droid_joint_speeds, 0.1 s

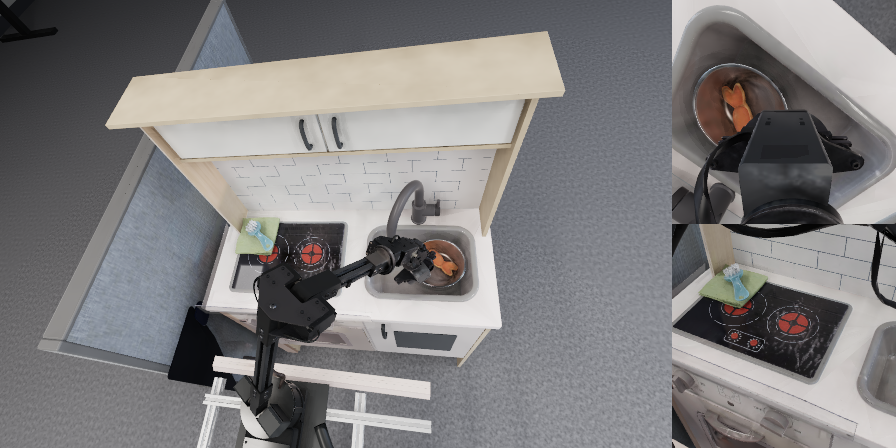R joints -37 31 9 -4 42 106, 299 -248 11, 11 -12 -99, -61 77 -16, 32. Camera 9 -250 746, 47 24 -85, 14 -97 -19

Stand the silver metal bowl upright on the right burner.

[0.00, 0.01, -0.02, 0.00, 0.01, 0.00, 0.39]
